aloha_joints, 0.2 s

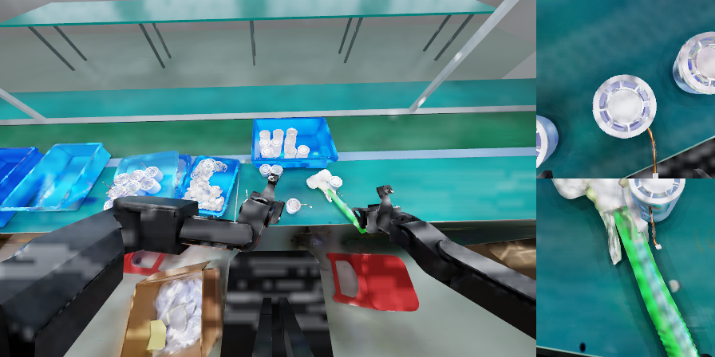R joints 19 55 31 -119 -45 -32 27, 380 -298 183, 63 12 -77, 17 -98 -1, 58. L joints 34 -22 -97 115 32 74 -59, 402 25 190, 47 -19 -86, -39 -92 -1, 59. Torso joints 0. Base. Camera 215 24 692, 50 1 -87, -1 -100 -1
[0.597, -0.388, -1.687, 2.015, 0.553, 1.294, -1.035, 0.59, 0.332, 0.968, 0.541, -2.080, -0.786, -0.555, 0.466, 0.58, 0.000, 0.000, 0.000, 0.000]

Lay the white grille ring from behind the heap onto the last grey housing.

[0.578, -0.406, -1.671, 2.031, 0.502, 1.283, -1.047, 0.60, 0.332, 0.968, 0.541, -2.080, -0.786, -0.555, 0.466, 0.58, 0.000, 0.000, 0.000, 0.000]
